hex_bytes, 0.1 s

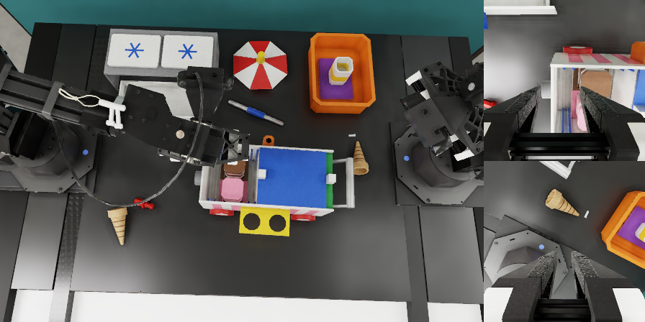R 315 559 211, -17 98 0, -47 -9 88, 17. L -58 621 192, -1 97 26, 100 2 -5, 41. Camera 791, 1 97 26, 100 -1 0

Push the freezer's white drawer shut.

800800800800800800B5E8087BB80A7F78328094C4
